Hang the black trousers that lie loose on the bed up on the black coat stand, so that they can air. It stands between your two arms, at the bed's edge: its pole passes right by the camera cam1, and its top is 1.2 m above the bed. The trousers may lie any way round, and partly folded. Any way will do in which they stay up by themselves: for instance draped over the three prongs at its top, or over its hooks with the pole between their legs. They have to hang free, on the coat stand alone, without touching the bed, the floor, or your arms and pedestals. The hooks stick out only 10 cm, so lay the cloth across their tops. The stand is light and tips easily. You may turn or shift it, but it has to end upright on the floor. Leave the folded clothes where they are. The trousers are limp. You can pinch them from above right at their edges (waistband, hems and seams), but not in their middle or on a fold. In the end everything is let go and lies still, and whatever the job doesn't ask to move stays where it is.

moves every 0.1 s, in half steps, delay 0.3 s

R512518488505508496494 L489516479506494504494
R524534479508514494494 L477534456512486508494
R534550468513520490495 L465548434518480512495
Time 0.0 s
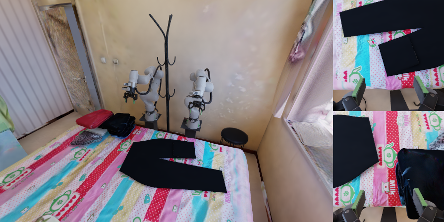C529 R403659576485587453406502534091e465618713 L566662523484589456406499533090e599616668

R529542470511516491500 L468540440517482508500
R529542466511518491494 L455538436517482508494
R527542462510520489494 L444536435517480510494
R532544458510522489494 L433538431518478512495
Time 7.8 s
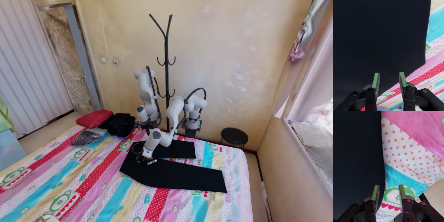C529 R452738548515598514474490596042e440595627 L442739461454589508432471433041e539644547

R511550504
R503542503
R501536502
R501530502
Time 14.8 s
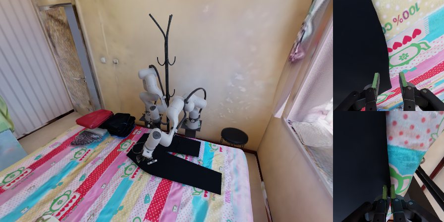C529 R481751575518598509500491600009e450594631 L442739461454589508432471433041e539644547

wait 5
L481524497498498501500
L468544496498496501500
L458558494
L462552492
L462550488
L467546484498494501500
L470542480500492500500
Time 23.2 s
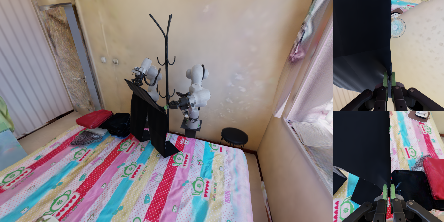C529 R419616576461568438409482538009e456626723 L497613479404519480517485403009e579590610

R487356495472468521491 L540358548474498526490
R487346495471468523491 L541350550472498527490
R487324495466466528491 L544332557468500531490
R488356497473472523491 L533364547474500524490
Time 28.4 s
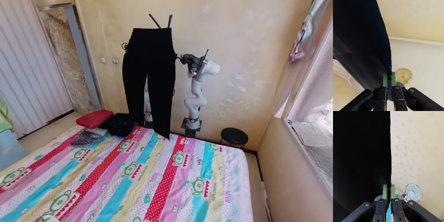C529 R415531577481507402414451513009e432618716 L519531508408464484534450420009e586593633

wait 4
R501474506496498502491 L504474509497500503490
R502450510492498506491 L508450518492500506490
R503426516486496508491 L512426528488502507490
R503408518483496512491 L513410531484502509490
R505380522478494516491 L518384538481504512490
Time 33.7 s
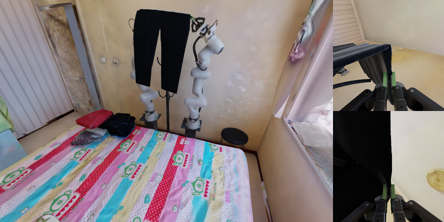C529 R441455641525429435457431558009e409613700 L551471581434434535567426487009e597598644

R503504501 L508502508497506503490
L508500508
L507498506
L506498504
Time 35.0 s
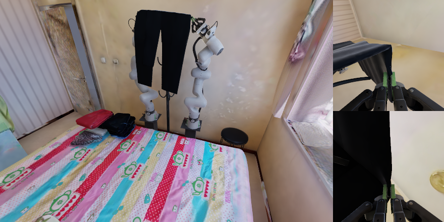C529 R442456641529430434456429556009e407613699 L552472582436433538568428487009e598599644

R498498496499500498520 L495502498501500497521
R498498496499500498510 L492502497501500497512
R498498496 L492502497
R498498496 L492502497
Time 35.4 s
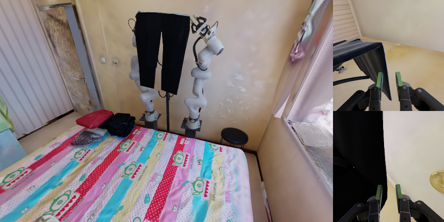C529 R442456641529430434456430556040e407613699 L553471582437433539569428487038e598599644

R498498496 L494502496
R499500494 L494502496
R499500494 L494502496
R500500496 L494502496
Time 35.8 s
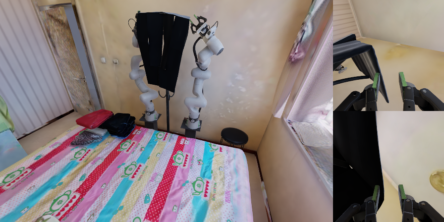C529 R441456641529430435456430556041e407613699 L553471582437433539568428486040e598599644

L495502498
L495502498
R482514519500500500506 L520512485499498498506
R464526537500500500506 L545524472500498500506
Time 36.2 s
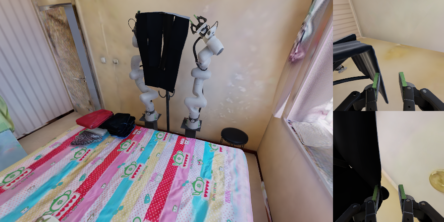C529 R441456641528430435456430556041e407613699 L552471582437433539568428486040e598599644

R459530542 L552526469
R449542553503500501505 L567532463500500500505
R444550557503500503505 L573534462500502500505
R450548550504500505500 L565530470
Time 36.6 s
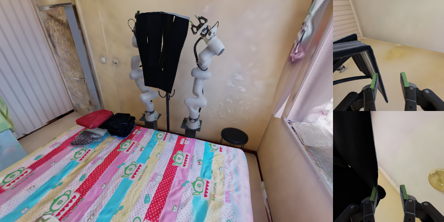C529 R439456643527429436455431557047e406615700 L556473579436433538568428487046e599598643

R449552553505500507506 L567530469498502501506
R457554547505500507506 L564530471498502501506
R464552542506498508505 L562528471498502501505
R480544528504496509500 L546520480
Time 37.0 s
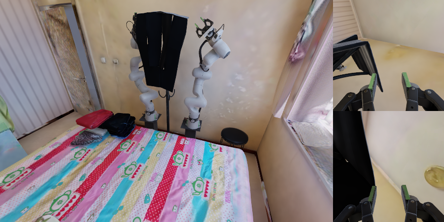C529 R431459650525428436454433558053e403619703 L564478574436433538568428486052e601598642

R486540523505496511505 L539516485501500502505
R491538519505496511505 L535514489499500503505
R493534518504496509500 L534512492
R493532520504496509500 L534512492
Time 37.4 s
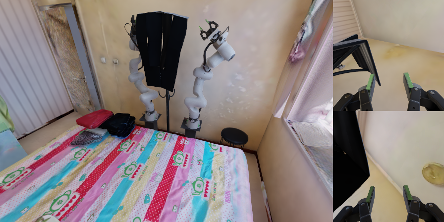C529 R424464657524428435454433558059e400625706 L572482569436433538567428486059e603598639

R495532518504496509500 L530512494
R496530517504496509500 L528510494
R497530514504496509500 L526510495
R497528512505496511500 L526508495
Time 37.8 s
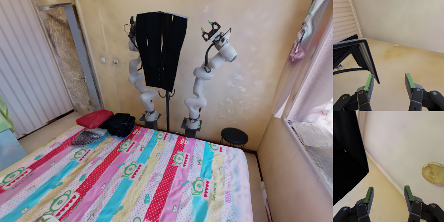C529 R422466659524428435454433558063e399627707 L575483567436433537568428486062e603598639

R498528512505496511500 L524508496
R501526508504496509500 L520506500
R505522507504496509500 L516504502
R508520503504496509500 L512502503
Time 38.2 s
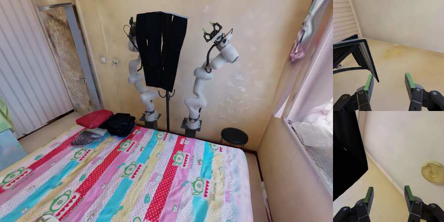C529 R420467661524428435454433558063e398629708 L578485566436433537568428486062e604598638

R509520501504496509500 L511500506
R509520501504496509500 L511500506
R507518501504496509500 L511500506
R505516502501496508500 L511500504
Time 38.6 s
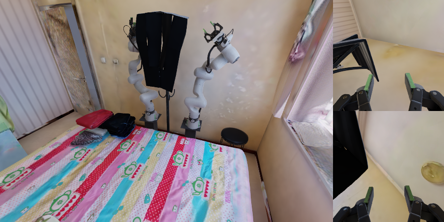C529 R419468662524428435454433558063e397630708 L579485565436433538568428486062e604597638

R503512503501496506500 L506500504
R503508501 L504498505
R502504499 L502498504
L502498504
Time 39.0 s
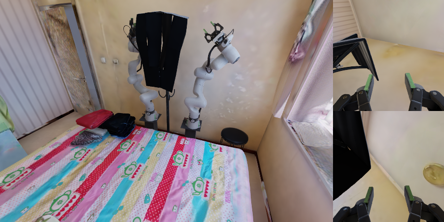C529 R420470662528430435456430556063e396631707 L580485565436433538568428487062e604598637

hold
hold
R500496500
R497496499
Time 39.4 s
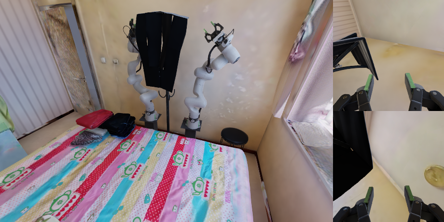C529 R420471662529430435456430556063e394632707 L580485566437433538568428487062e605598638

R497496499
R497496499
R497496499
R497496499
R497496499
R497496499
R497496499
R497496499
R497496499
R497496499
R497496499
R499496498
R500496500
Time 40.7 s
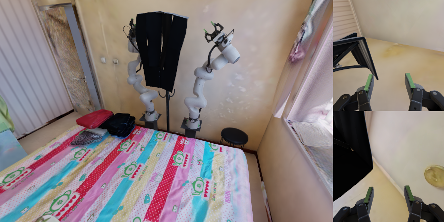C529 R420471662529430435456430556063e395632707 L580485566437433538568428487062e605598638

hold
hold
hold
hold
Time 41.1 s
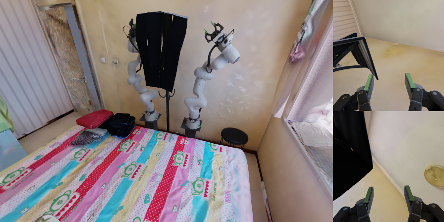C529 R420470662529430435456430556063e395632707 L580485566437433538568428487062e605598638

done
